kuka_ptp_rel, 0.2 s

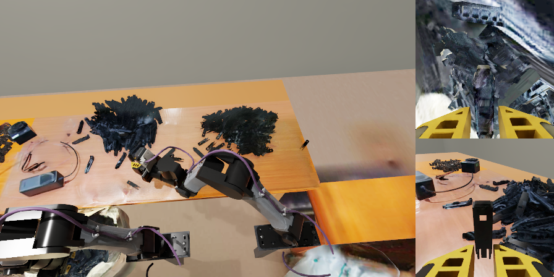R joints 61 136 69 63 0 0, 289 306 75, 48 87 -8, 88 -48 1, 11. L joints 93 115 61 -36 0 13, -18 541 -48, 0 -1 -100, 98 -18 0, 18. Camera -117 47 826, 54 -3 -84, -7 -100 -2

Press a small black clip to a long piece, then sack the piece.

R: PTP_REL {A1 0.00, A2 0.00, A3 0.00, A4 0.09, A5 0.00, A6 0.00}
R: GRIP(0.0)
L: PTP_REL {A1 -0.09, A2 0.13, A3 0.48, A4 -0.77, A5 0.29, A6 -0.09}
L: GRIP(40.1)
